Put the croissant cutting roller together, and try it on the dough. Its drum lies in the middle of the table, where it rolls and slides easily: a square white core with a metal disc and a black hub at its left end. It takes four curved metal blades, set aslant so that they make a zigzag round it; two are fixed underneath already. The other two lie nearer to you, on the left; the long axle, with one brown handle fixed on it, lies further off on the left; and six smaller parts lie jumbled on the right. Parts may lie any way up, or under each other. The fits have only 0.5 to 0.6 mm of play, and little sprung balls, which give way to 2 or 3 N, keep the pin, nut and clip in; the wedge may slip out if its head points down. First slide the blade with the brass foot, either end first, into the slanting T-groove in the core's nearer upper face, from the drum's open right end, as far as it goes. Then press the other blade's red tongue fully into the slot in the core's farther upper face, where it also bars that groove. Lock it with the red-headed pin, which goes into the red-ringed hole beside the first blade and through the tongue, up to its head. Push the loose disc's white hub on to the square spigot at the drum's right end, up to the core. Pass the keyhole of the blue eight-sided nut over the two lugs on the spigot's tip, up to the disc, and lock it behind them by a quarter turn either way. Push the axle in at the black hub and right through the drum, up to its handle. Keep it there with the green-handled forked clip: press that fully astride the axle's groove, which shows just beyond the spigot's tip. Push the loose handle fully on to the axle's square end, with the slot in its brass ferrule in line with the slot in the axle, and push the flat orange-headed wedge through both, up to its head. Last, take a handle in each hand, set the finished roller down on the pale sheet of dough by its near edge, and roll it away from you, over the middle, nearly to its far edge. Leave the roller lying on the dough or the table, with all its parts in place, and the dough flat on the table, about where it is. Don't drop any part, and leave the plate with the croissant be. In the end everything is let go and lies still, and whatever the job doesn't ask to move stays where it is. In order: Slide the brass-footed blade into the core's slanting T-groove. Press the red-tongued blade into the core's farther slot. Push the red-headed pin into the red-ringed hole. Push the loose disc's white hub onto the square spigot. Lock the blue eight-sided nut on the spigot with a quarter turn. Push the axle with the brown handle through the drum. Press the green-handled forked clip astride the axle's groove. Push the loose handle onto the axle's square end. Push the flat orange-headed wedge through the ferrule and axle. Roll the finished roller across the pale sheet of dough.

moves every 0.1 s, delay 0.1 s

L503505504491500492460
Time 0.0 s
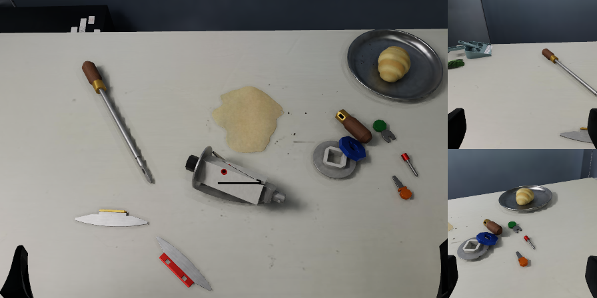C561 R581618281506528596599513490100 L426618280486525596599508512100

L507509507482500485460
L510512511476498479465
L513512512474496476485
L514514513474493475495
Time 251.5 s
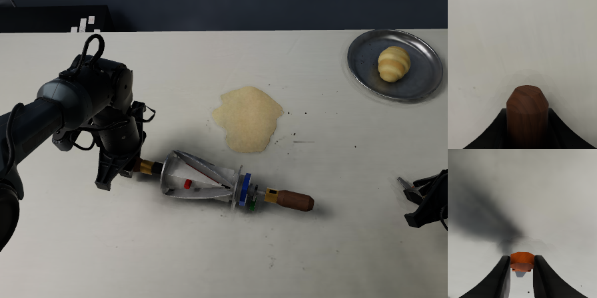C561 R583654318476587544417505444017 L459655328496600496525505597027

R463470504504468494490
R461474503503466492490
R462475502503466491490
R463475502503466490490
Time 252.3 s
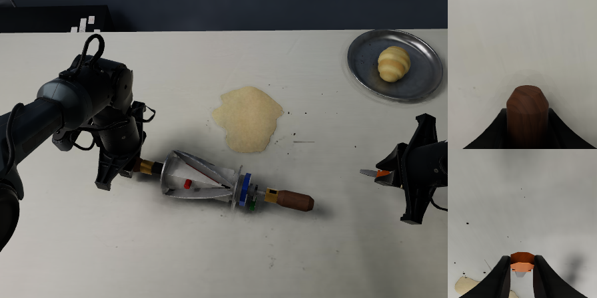C561 R564641319471592528477522405017 L459655328496600496525505597027

R467476499503469486490
R468478499503469485490
R468480498504470484490
R468484498504470483490
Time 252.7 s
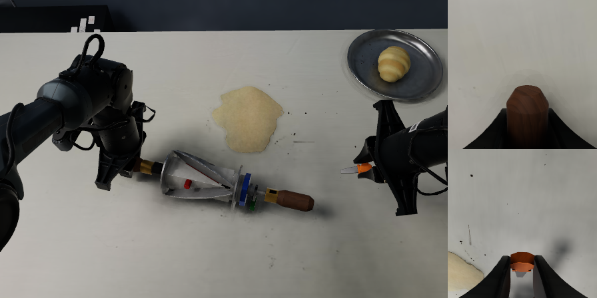C561 R554636319479595523515526405017 L459655328496600496525505597027

R469487498505471482490
R469491498505471482490
R469493498505472481490
R469494498505472481490
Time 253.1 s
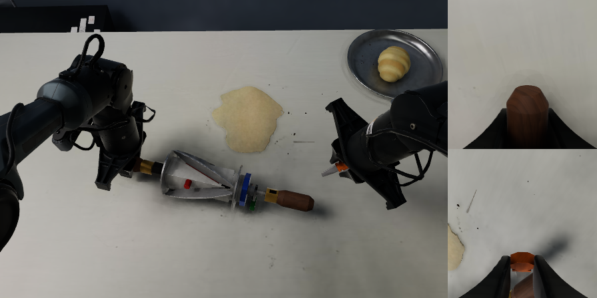C561 R545634319491597524551525418017 L459655328496600496525505597027

R470493499506473481490
R470493499507473481490
R469492499508473480490
R469492499508474480490
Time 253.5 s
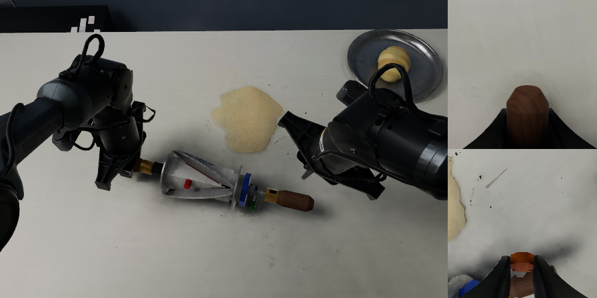C561 R535634319502595531579517441017 L459655328496600496525505597027

R469492500509474479490
R469492500510475479490
R469491500511475479490
R479491499508484486490
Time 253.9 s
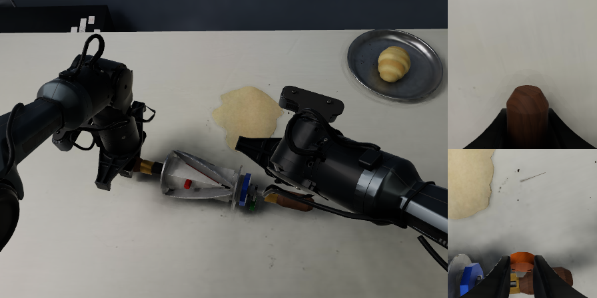C561 R525634318512589543595502469017 L459655328496600496525505597027

R489492499505492493490
R497492499502499498490
R498493499
R498494498
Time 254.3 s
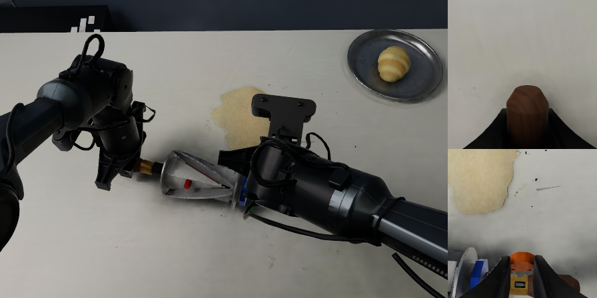C561 R521633319514586549598495480017 L459655328496600496525505597027

R498494498
R498495498
R498496498
R499498499
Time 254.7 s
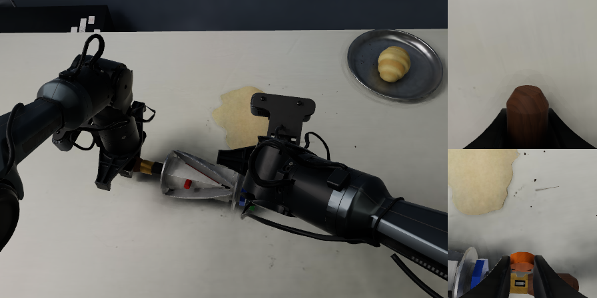C561 R521632318515586549598495479017 L459655328496600496525505597027

hold
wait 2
R499507495505500499490 L500500499497500500490
R500516491511500497490 L499500499495500501490
R500519491510499497490 L499500498493500502490
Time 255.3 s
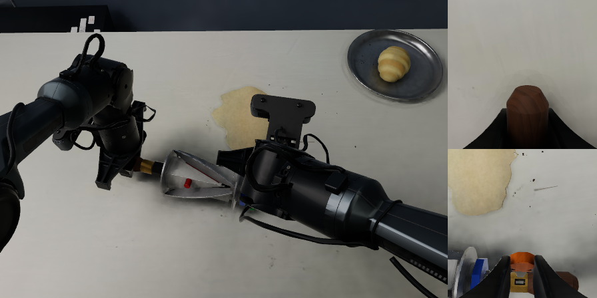C561 R521633317517584551597494477017 L460655329496600496525505597027

R498517494508498499490 L499500496492499502490
R498511499504498500490 L499500495494499501490
R500509500 L498501495496500501490
R501507500 L498501495497500501490
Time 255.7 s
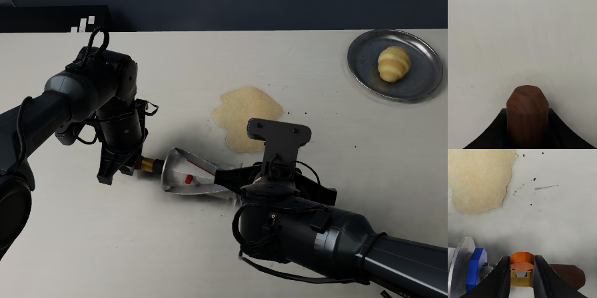C561 R521637315517579559597496478017 L460655329495599491525510596027

R501507499 L499501495497500500490
R501507499 L499500495497500500490
R501507499 L499500496
R500506499 L499500497
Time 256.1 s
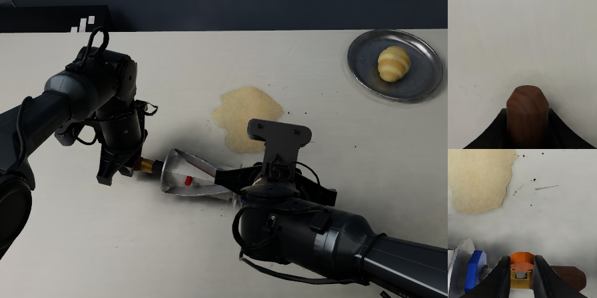C561 R521637315517579559597495478017 L460655328495599490524511596027

R500503499
hold
hold
hold
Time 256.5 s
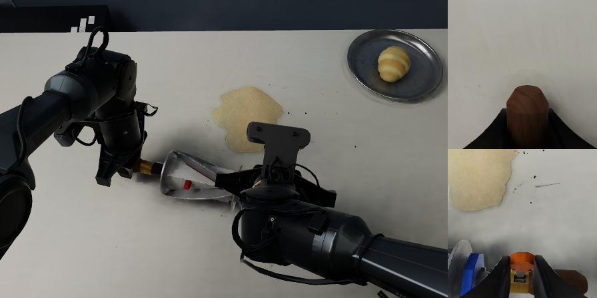C561 R521638315517579559598495479017 L459655328495599488525513596027

R500502499
R500503498
R499504498
R499505498
R500506499
R500506499
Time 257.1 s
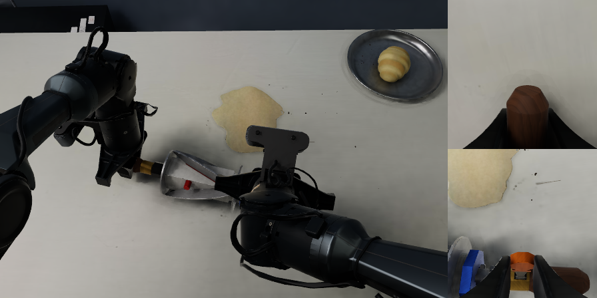C561 R521640314517579559598495479017 L459655328495599488525513596027

R500506499
R499507498
R499507498
R500508498
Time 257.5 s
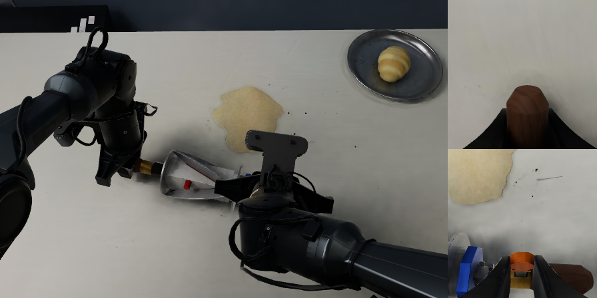C561 R520642314517579559598495479017 L459655328495599488525513596027

R500505499
R500502500
hold
hold
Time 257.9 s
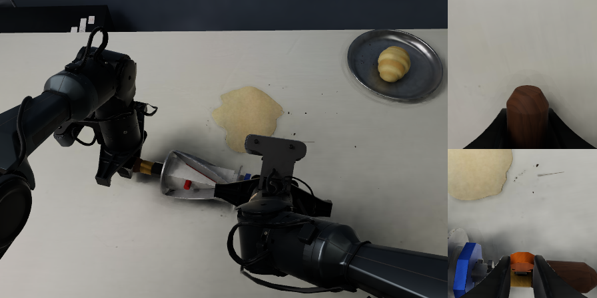C561 R520643313517579559598495479017 L459655328495599488525513596027

R500502500
R500504499 L500500501502499500490
R500506498499500500490
R500507498
R499508497 L500500501
R499509496
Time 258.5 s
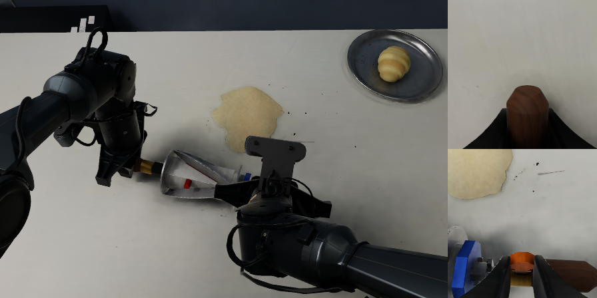C561 R520644313517579559598495479017 L459655328495599489525512596027

R499509496498500500490
R498509496
R498509496 L500500502
R498510495498499501490 L500500502500498500490
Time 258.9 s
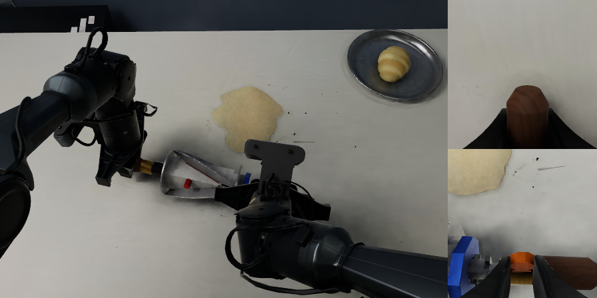C561 R521646313517579558598494479017 L459655328495599489524511596027

R499510495
R500510495 L501500502
R499511494497500500490 L501500502
R499512493496500500490
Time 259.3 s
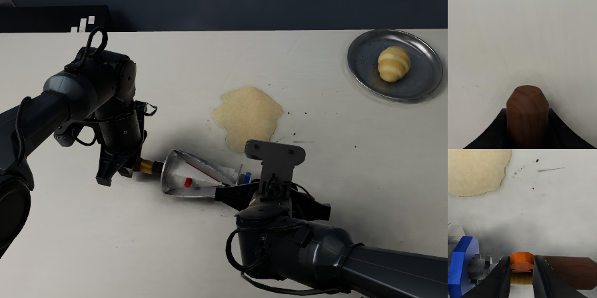C561 R521646313517579559598495479017 L459655328495599490524511596027

R500509495497500500490
R500507496 L500501500
R500505497498501500490 L500501499500500500490
R500503497
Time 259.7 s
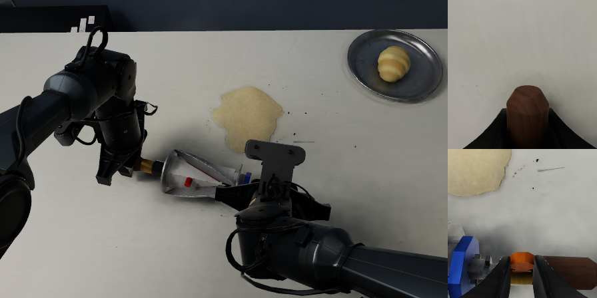C561 R521646313517579559598494479017 L460655328495599489524511596027

R500503497
R499503497
R498504497
R498504497
R498504497 L499500498
R498503497 L499501498
R498503497 L499501498
R499503498
R499502498
R500502498
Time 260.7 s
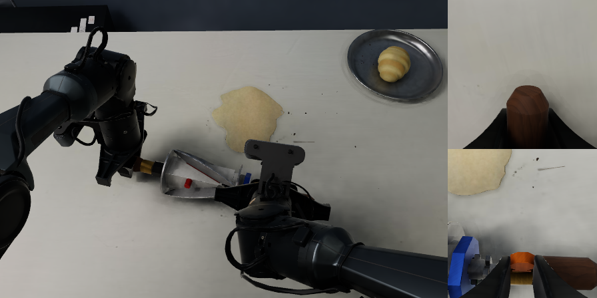C561 R521646313517579558598494479017 L459655328495599489524512596027

R500502499
R501502499
R501502499
R501502499
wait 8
R500501500500500500531
R500501500500500500531
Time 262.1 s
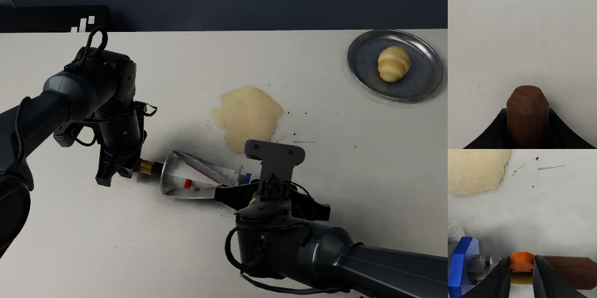C561 R521646313517580558598494479020 L459655328495599489524512596027

R500500500501500500522
R504499500501501499505
R506499501
R506499501
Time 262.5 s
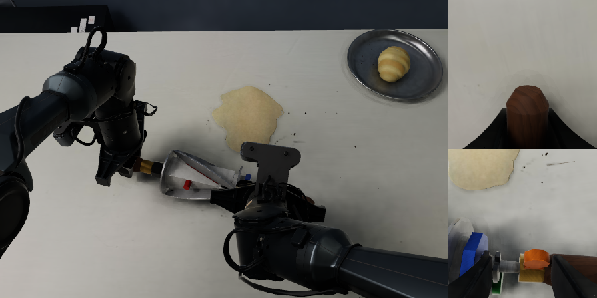C561 R518647312514580558598496481045 L459654328495599489525511596027

R506499501
R506486492498507501507
R505473484496512504507
R508473486492520509500
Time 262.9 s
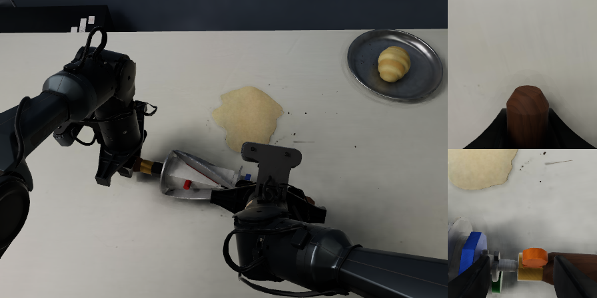C561 R520647311517581556597496477050 L459654328495599489524511596027

R503472495492524515500
R499473505492525519500
R500475508492526520500
R500475508491525520500
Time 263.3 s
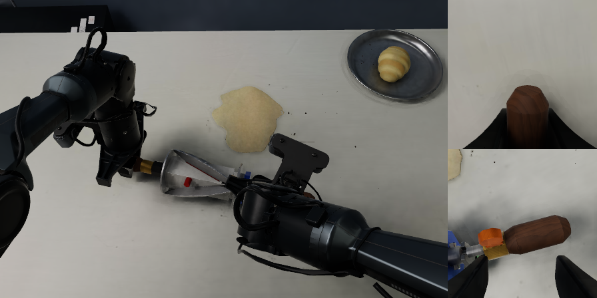C561 R524644307522590538586501449052 L459655328495599490523511597027

R500475508491525520500
R500476508490525520500
R501478508490524521500
R501481509490524521500
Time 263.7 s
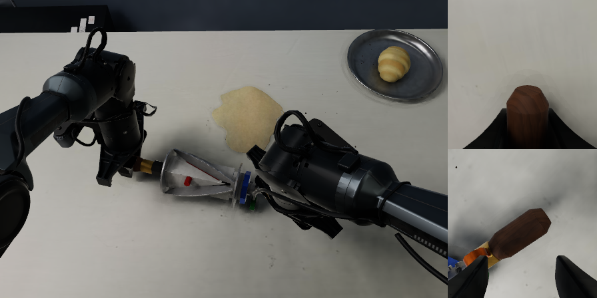C561 R527642307514597517563504423052 L459655328495599490523511597027

R500484510491523521500
R499487511492524521500
R500491511491524521500
R501495511491524520500
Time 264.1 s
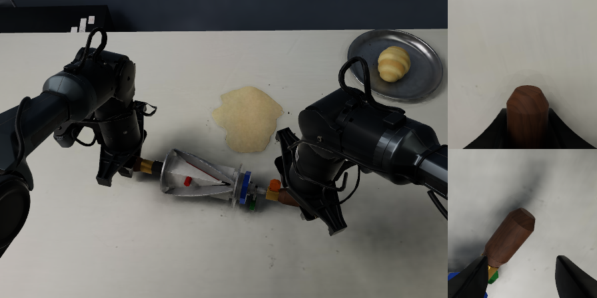C561 R530642308497600500535501406052 L459655328495599490523511597027

R502498510490524519500
R502500509490524519500
R503500509491524519500
R503501510491525518500
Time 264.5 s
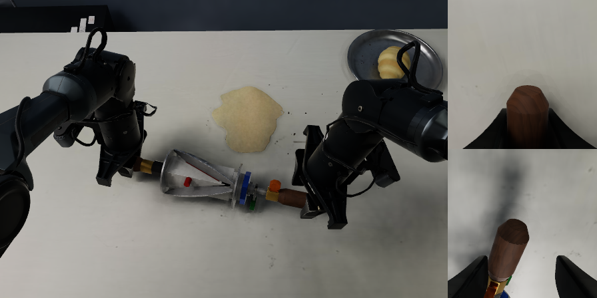C561 R532644309476596488505488401052 L459655328495599490524511597027

R502502512492526518500
R495509512496519513500
R489515511500512509500
R487515511504505504500
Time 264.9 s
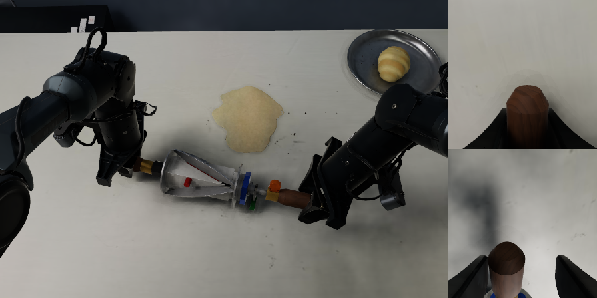C561 R533649308457589483481472406052 L459655328495599490524511597027

R487512511506501502500
R491504511507499501500
R494497511507498501500
R496493512507498501500
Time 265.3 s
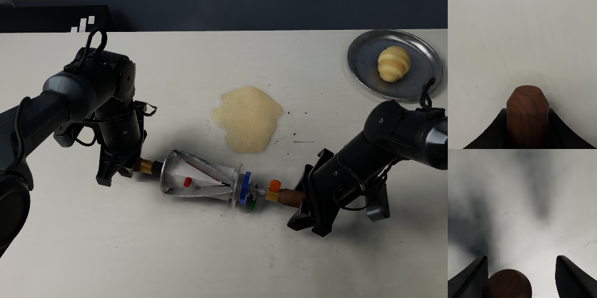C561 R530655308455588483477471407052 L459655328495599490524511597027

R497492512506498501500
R497492511506498501460
R497492511506498501460
R497492511506498501463
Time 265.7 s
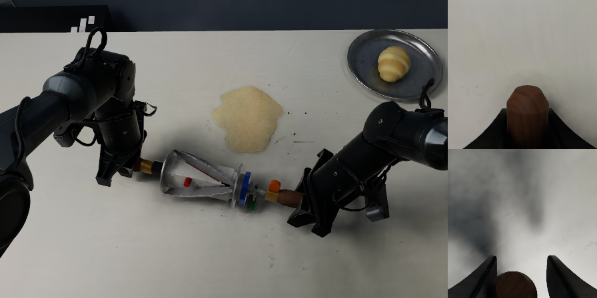C561 R530656308455588484478472407032 L459655328495599490525511596027

R497492509505499501476
R497492508504499501476
R497493506503499501476
R497493504
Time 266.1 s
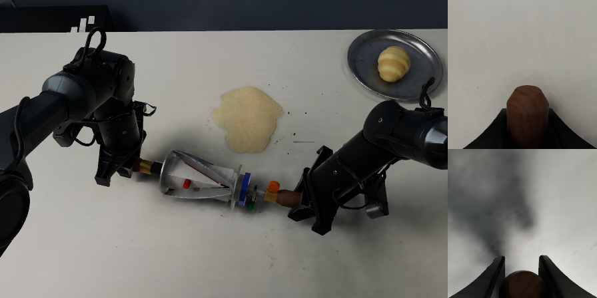C561 R530656309455588486479474406025 L459655328495599489524511596027

R498494503
R498495502
R498496501
R498496501
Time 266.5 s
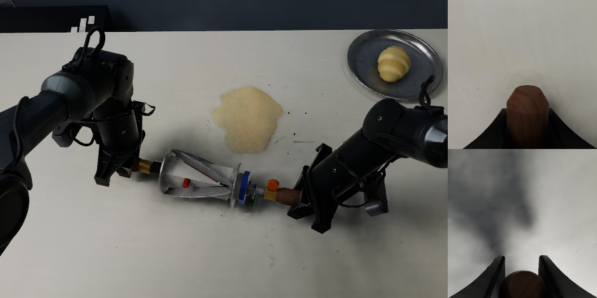C561 R530655310455588486479475405025 L459655328495599489523511597027

R498496501
R499497501
R499498500
R499498500
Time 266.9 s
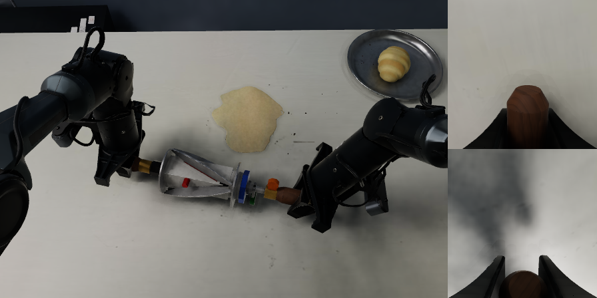C561 R530655310455588487479476405025 L459655328495599489523511597027

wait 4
R499500500500500500518
R499500500500500500518
R500501500499501500514
R505510494497500498500
R507513492496499497500
